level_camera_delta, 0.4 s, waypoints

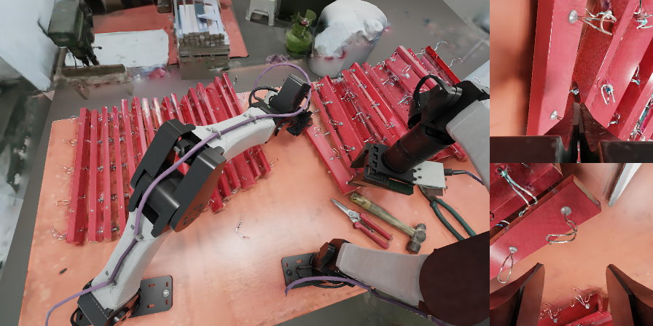R 310 442 183, 5 100 -7, -38 -5 -92, 50. L 230 489 375, 58 60 54, 43 -80 43, 0. Camera 553, 5 90 42, 100 -6 0

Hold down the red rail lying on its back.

R502493506500503504501 L502501507503497501500
